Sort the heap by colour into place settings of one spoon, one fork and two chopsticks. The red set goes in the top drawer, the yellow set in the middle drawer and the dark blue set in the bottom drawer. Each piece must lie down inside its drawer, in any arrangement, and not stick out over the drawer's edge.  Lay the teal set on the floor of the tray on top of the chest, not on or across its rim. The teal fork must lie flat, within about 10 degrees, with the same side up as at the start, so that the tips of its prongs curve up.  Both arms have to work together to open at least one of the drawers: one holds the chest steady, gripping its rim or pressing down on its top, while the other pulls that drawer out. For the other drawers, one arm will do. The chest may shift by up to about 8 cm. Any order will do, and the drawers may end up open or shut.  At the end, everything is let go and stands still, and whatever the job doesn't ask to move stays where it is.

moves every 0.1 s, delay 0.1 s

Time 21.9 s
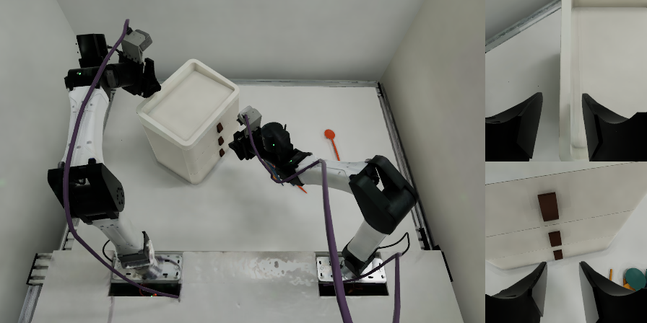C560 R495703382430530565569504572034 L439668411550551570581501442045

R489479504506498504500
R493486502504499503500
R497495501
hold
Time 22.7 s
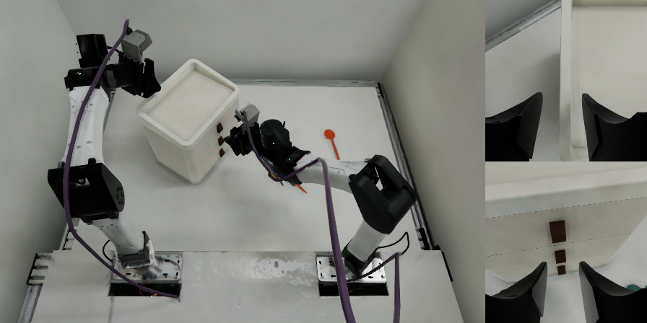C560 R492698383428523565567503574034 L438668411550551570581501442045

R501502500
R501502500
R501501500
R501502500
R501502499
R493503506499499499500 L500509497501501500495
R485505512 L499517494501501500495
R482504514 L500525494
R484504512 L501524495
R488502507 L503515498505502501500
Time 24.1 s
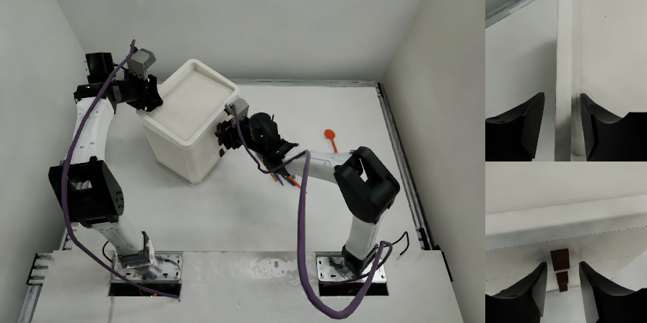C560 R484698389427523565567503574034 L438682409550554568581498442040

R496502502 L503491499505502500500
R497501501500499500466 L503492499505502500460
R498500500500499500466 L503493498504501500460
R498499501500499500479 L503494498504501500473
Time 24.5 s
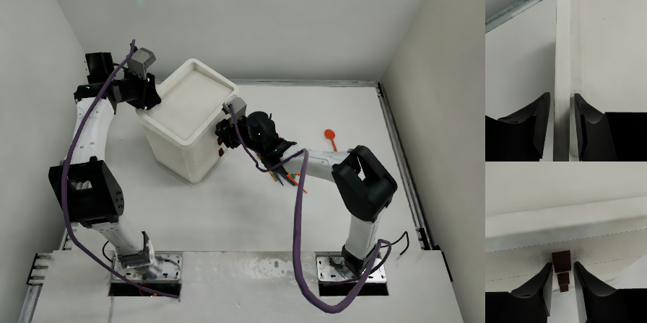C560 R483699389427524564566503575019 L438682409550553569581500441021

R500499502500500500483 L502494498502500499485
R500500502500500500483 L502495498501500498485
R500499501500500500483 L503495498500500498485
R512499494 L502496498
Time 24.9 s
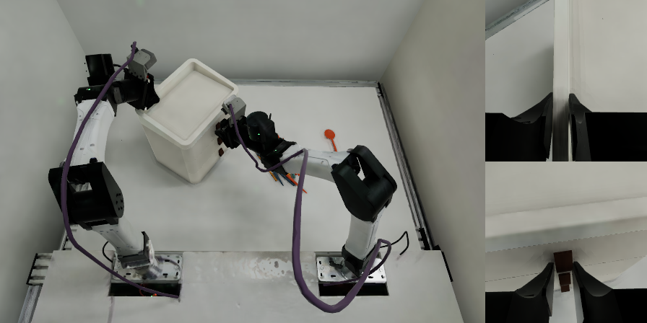C560 R483699389426524563566503575018 L438682409550552569580502441015

R523499486 L502498498
R535499478 L502498498
R545499470 L502498498
R540499473 L502498499
R539498474 L502498499
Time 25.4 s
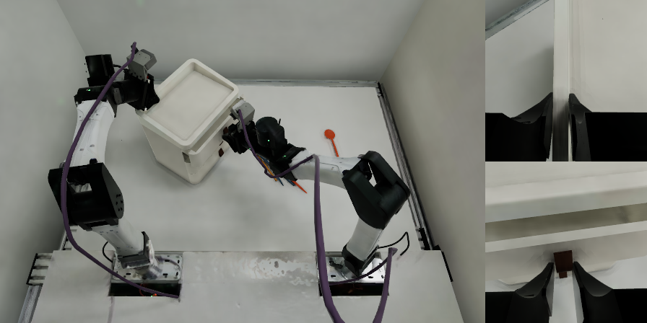C560 R490699384426524563566503575018 L438682409550552569580503441015

R537497475 L502498499
R537497475 L502498499
R534497477 L502498499
R529496481 L502498499
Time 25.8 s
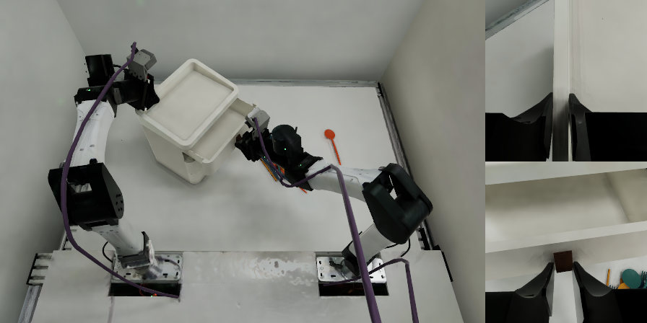C560 R500699378426525563566504575018 L438682409550552569580503441015

R525496484 L502498499
R522496486 L502498500
R516496489 L502498500
R515496491 L502498500
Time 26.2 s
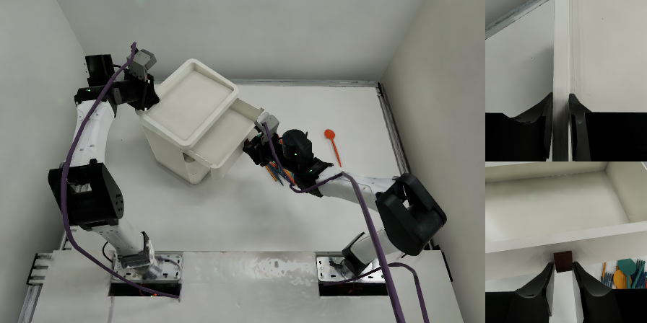C560 R506699374426525563566504575018 L438682409550552569580503441015

R514496491 L502498500
R516496490 L502499500
R517496490 L502498500
R516496490 L502498500
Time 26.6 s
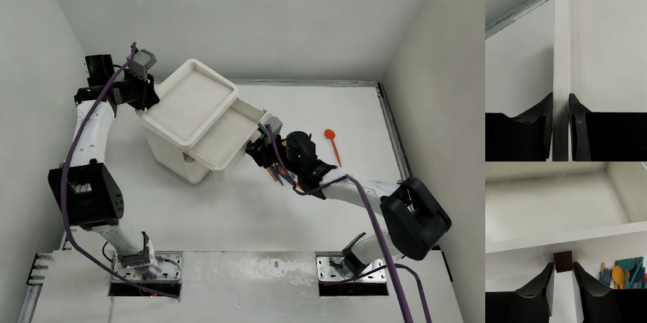C560 R508699373426525563566504575018 L438682409550552569580502441015

R514496491 L502499500
R511496493 L502499500
R509496494 L502499500
R508496495 L501499500
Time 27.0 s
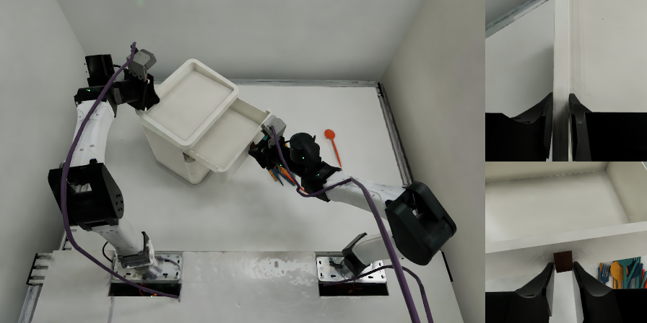C560 R510699371426526563565504576018 L438682409550552569581502441015

R508495495
R508496495
R507496496
R504495498
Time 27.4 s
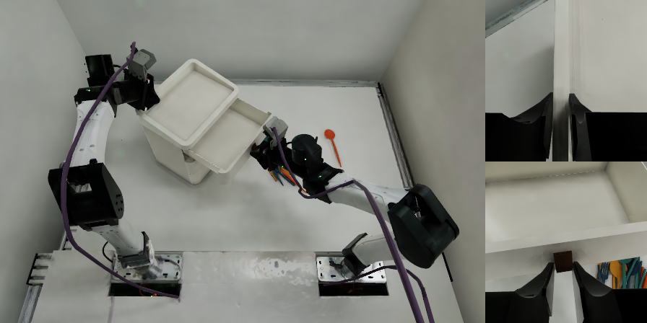C560 R511699370426526563566504575018 L438682409550552569581501441015

R501495500
R500496501
R500496502
R500496502
R500496502
R500496502
R500496502
R500496501
R499496501
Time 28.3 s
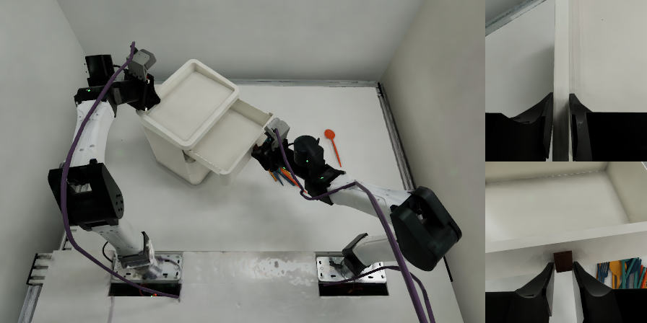C560 R512699370426525563565504576018 L438682409551552569581500441016

R499496501
R495496496 L495499496
R491496490 L492499490
R487497485 L488499485
R486496483 L484499481
R485497483 L483499480
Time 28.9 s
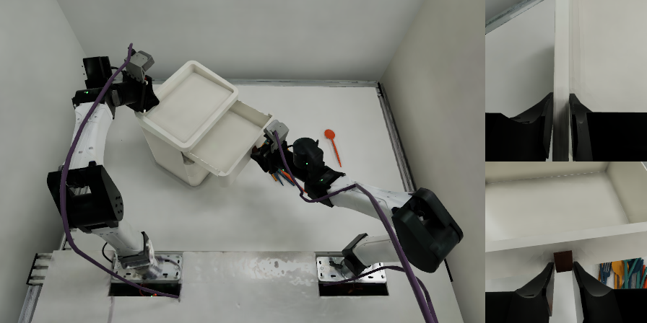C560 R510699367426525562565503576018 L437682406551551569581499441016

R486498483 L484499481
R490499489 L489499486502501503490
R491499490 L490499487502501503490
R492499491 L491499489502501503490
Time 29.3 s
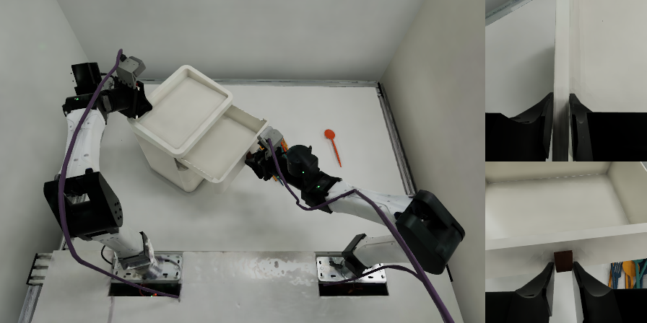C560 R507698362425524561564503577018 L433682401551551569581498441016

R492499491500503501490 L491499489501501503490
R494499494500503501490 L493499491501501503490
R495499495 L493499491501501503490
R495498495 L493499491501501503490
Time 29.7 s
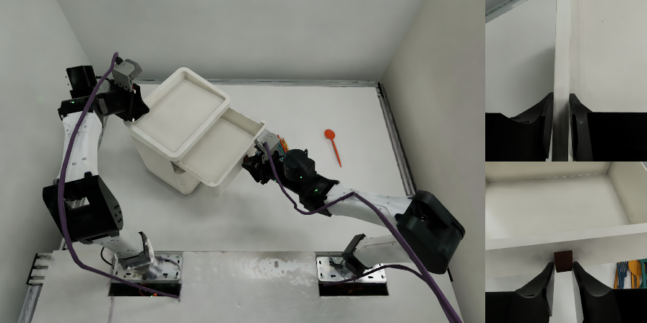C560 R505698360425524562564503577018 L431681399551551569581499441016

R494498493 L492499490501501503490
R493498493 L492498489501501503490
R495498495 L493499491501501503490
R497498497 L495499493
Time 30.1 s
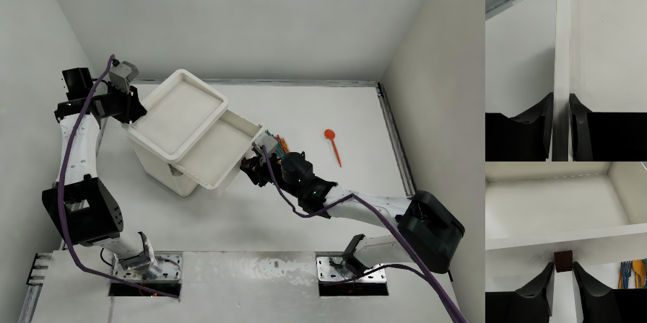C560 R503698357425524561564503577018 L430681397551551569581499441016

R499498499500503500490 L497499496
R499499500500503500490 L497499497
R499498501500503500490 L497499497
R500498501500503500490 L498499497
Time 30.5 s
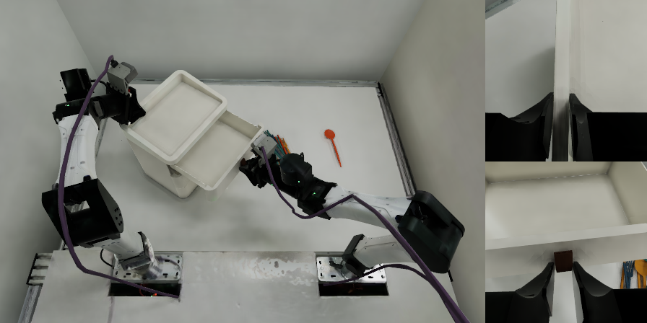C560 R503698357425524561564503577017 L429681396551551569581499442016

R500498501500503500490 L498499498
R501498502 L499499498
R501498503
R502498504
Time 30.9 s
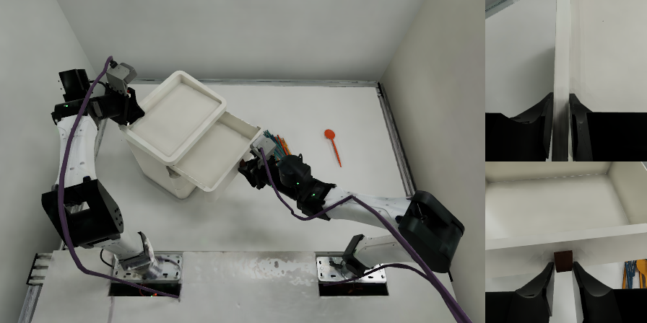C560 R502698356425524562564503577017 L429681395551551569581499441016

R502498505
R502498505
R502498504
R501498503
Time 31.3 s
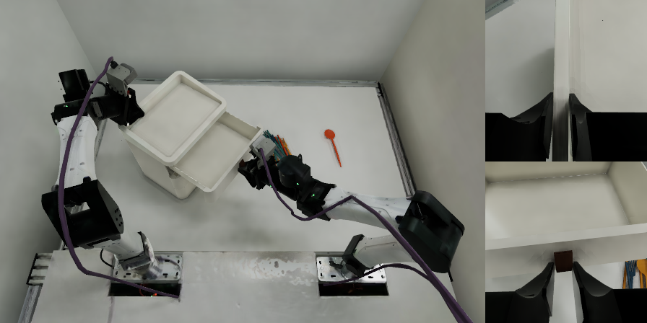C560 R502698356425524562564503577017 L429681395551551569580500441015

R501498503501501500517
R500498503501501500517
R500498502501501500516
R497503497
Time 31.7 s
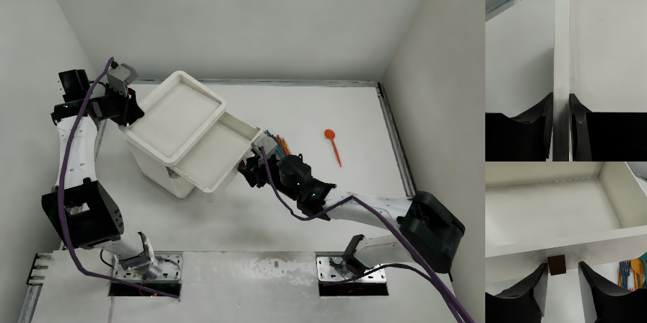C560 R503696358428522565567502574033 L428681395550551569580502440015

R496509495498496498500 L500501502
R496510494498496498500 L499501502
R496509494498496498500 L499501502
R507508488498496498500 L499501502
R518506482498496498500 L500501502
R532510487496499497500 L500501502
R544520493493502495500 L500501502
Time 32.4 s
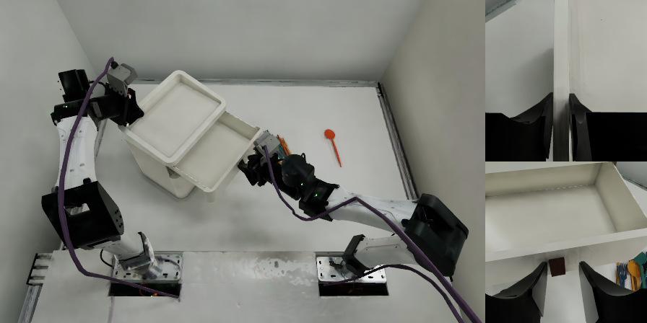C560 R504693357427518566568503574033 L428681395550551569580502440015

R545536506489504491500 L500501502
R543550511485505488500
R539556512482504487500 L499501502
R527550503484501489500
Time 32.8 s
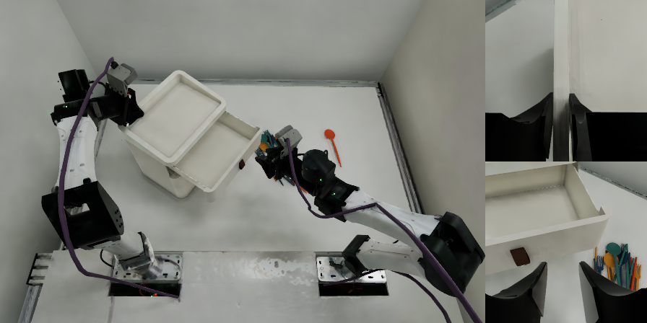C560 R517691363433519572574504567033 L428681395550551569580502440015

R526549503484501489500
R527548504484501490500
R532548509483503490500
R527542506485502492500
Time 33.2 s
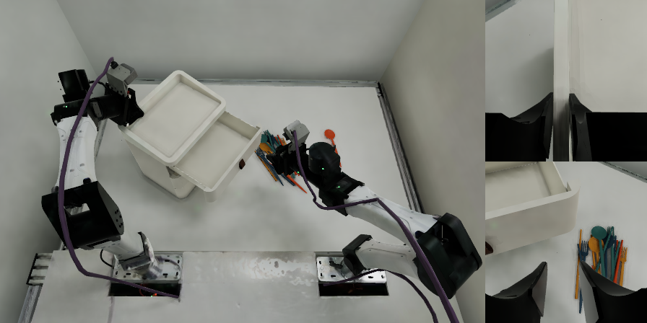C560 R526698369439528574578505562033 L428681395550552570580502441015

R524539506485502492500
R524534507486501493500
R528533513486503493500
R524528509488502495500
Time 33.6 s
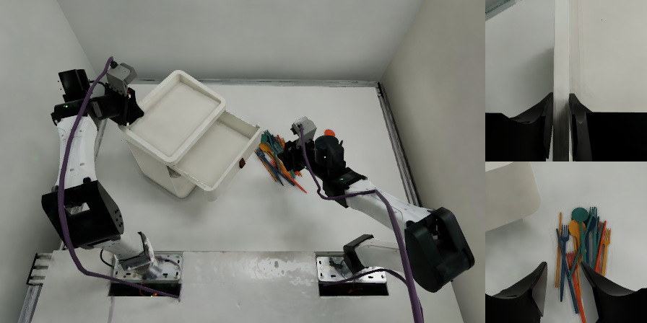C560 R535705375447538576583506556033 L428681395550551570581501441015

R523528509487502495500
R523529508487502495500
R527530513486503495500
R522527508487502496500
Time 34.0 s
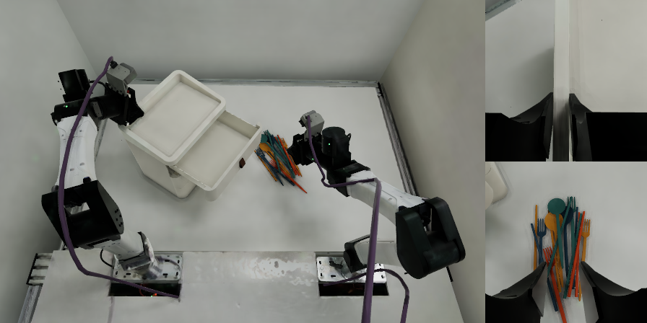C560 R544709383454545577587506549033 L428681395550551570581501441015

R523528507487502496481
R522528508487502496481
R527530513486503495486
R522528507487503496500
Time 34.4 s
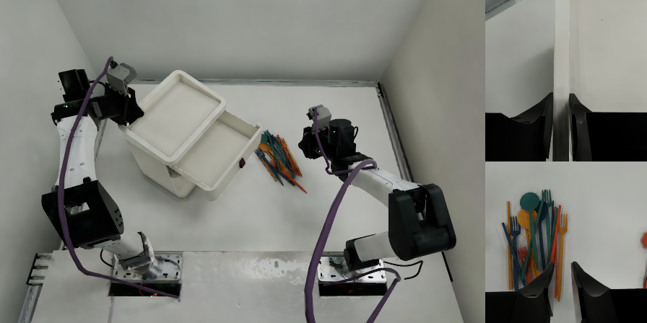C560 R552713390461551577590505543015 L428681395550551570581501441015

R523529506486503496500
R523529506486503497500
R528531512485504496500
R523528506486503497500
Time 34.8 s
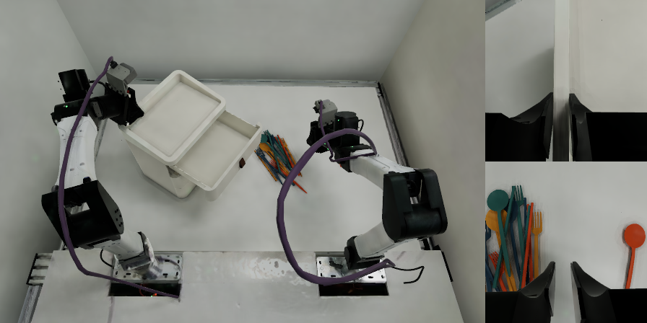C560 R560718397468557576593504536015 L428681395550551570581501441015

R524529504486504497500
R523529505485504497500
R528531511485505497500
R523530505486504497500
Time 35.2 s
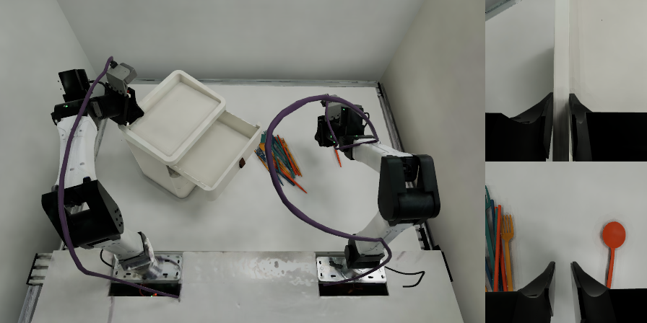C560 R568722404474563573595504530015 L428681396550551570581501441015

R526531503485505497500
R524530501485505497500
R524528505486506497500
R522529502486505497500
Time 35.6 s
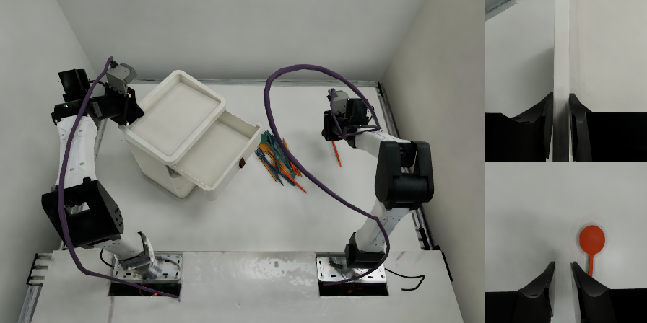C560 R576726412480568571597503524015 L428681396550551570581501441015

R518527494487504498500
R513524492487503498500
R510523491488502499500
R508521492488502499500
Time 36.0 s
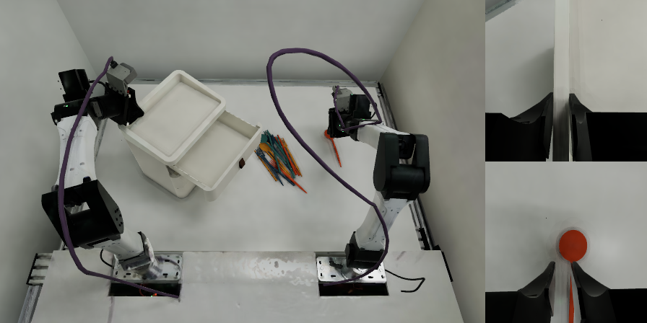C560 R582729416486571569598501519015 L428681396550551570581501441015

R508521491489502499500
R508522489489502499500
R507521489489502499500
R507521490489502500500
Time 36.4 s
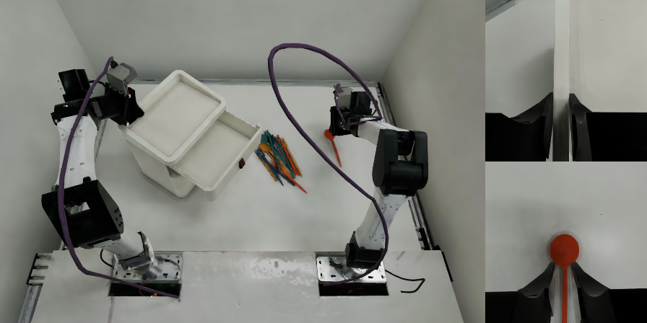C560 R585730418488573567598500517015 L428681396550551570581501441015

R506520490489502500500
R504519488490501500500
R501518485490501500500
R500517484491500500500
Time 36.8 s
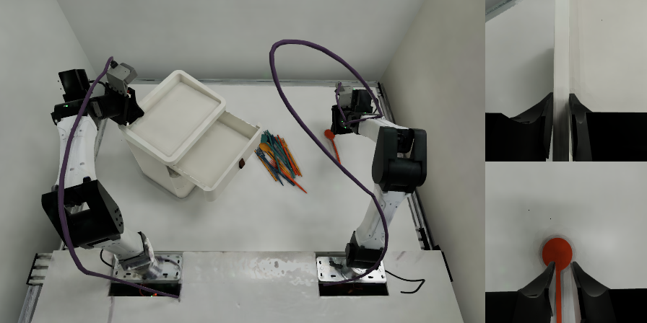C560 R587731420490574566599500516015 L428681396550551570581501441015

R499517484491500501500
R498516485491500501500
R499515486492500501500
R499512489494500501500
